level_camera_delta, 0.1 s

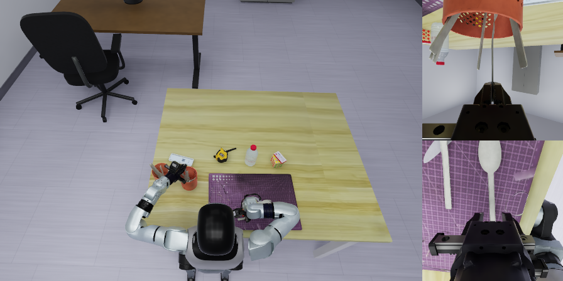R 183 1148 354, 0 100 0, 16 0 -99, 29. L -113 1004 550, 54 33 77, -82 4 56, 1. Camera 1184, 1 82 57, 100 -1 0

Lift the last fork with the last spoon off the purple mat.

R500500500500500500501 L505520492505504502499
